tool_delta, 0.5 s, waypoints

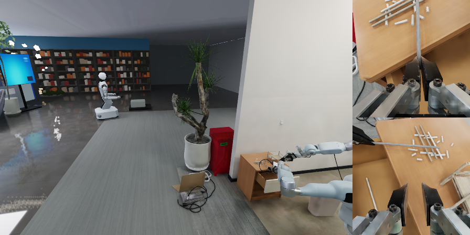R 1111 1007 1554, -66 67 35, 22 -28 94, 19. L 965 1083 1509, 2 56 83, 93 30 -22, 4. Camera 1481, 0 32 95, 100 0 0

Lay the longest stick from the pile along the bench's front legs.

R507500517520510463501 L494480478484515545496
